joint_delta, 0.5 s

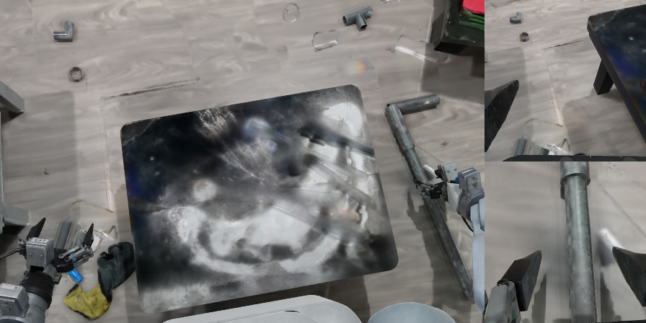R joints -86 48 44 67 18 -20 -35, 312 -570 60, 50 8 -86, 15 -99 0, 67. L joints 120 -72 -72 -135 -25 29 34, 305 329 386, 80 -24 -56, -28 -96 1, 101. Camera 145 -13 1381, 22 -4 -97, -17 -99 0

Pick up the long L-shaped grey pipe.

R521501486476494510498499
